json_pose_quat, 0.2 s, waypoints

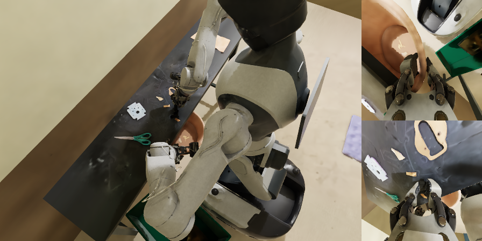R 315 56 34, 33 10 -94, -72 -62 -32, 16. L 168 244 -62, -11 -48 -87, -56 75 -34, 15. Camera -25 559 996, 25 -40 -88, -85 -53 0
{"right": {"position": [0.315, 0.056, 0.034], "rotation": [0.116, -0.889, 0.422, -0.131], "gripper": 0.016}, "left": {"position": [0.168, 0.244, -0.062], "rotation": [0.128, 0.273, -0.927, 0.223], "gripper": 0.015}}

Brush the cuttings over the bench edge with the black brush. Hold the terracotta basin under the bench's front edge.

{"right": {"position": [0.279, 0.069, 0.033], "rotation": [0.115, -0.891, 0.419, -0.129], "gripper": 0.000}, "left": {"gripper": 0.000}}
